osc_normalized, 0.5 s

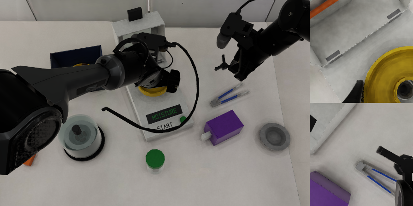R 423 -179 141, 16 30 -94, 88 -48 0, 6. L 422 18 87, 45 -11 -89, -23 -97 0, 86. Camera 3 7 713, 49 1 -87, 1 -100 0

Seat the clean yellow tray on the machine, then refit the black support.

[0.000, 0.000, 0.000, 0.000, 0.000, 0.000, 1.00, -0.013, 0.009, -0.026, -0.041, -0.087, 0.000, -0.60]
